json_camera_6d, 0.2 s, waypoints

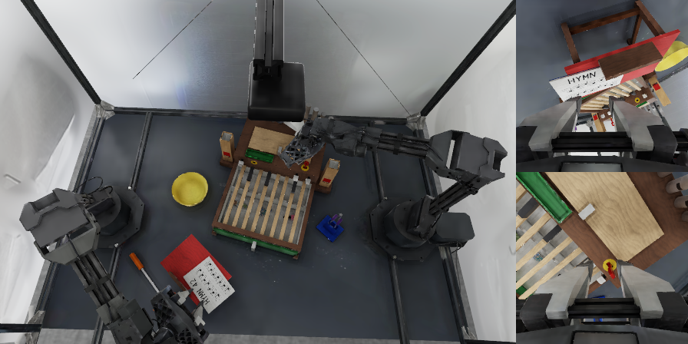R 129 -52 939, -10 23 97, 80 -56 21, 30. L -156 317 785, 25 -23 94, -62 -78 -2, 35. Camera 998, 2 -43 -90
{"right": {"position": [0.129, -0.052, 0.939], "rotation": [-0.590, -0.797, 0.131, 0.802, -0.559, 0.211], "gripper": 0.030}, "left": {"position": [-0.156, 0.317, 0.785], "rotation": [-0.742, 0.578, 0.340, -0.621, -0.783, -0.022], "gripper": 0.035}}

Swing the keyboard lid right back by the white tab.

{"right": {"position": [0.108, -0.052, 0.949], "rotation": [-0.367, -0.930, 0.029, 0.928, -0.364, 0.075], "gripper": 0.030}, "left": {"position": [-0.157, 0.338, 0.781], "rotation": [-0.834, 0.281, 0.474, -0.423, -0.878, -0.223], "gripper": 0.035}}
